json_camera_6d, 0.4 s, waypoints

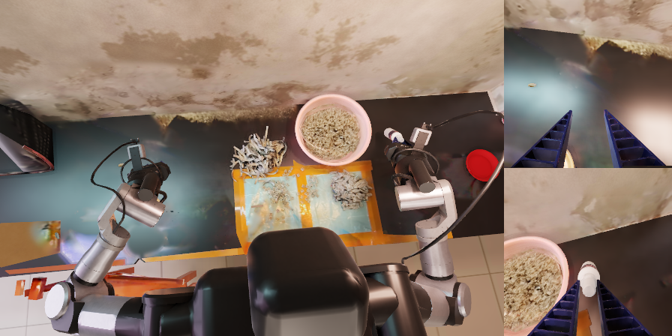R 492 -95 958, 18 -64 75, 98 22 -5, 24. L -329 -13 967, -16 -41 90, 97 -23 7, 44. Camera 1121, 0 -24 -97
{"right": {"position": [0.492, -0.095, 0.958], "rotation": [0.131, -0.740, -0.660, 0.975, 0.215, -0.048], "gripper": 0.024}, "left": {"position": [-0.329, -0.013, 0.967], "rotation": [-0.177, -0.881, -0.439, 0.972, -0.227, 0.065], "gripper": 0.044}}

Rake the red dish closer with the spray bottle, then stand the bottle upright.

{"right": {"position": [0.598, -0.042, 0.967], "rotation": [0.287, -0.675, -0.680, 0.865, 0.488, -0.119], "gripper": 0.000}, "left": {"position": [-0.329, -0.013, 0.967], "rotation": [-0.177, -0.882, -0.437, 0.972, -0.227, 0.065], "gripper": 0.044}}
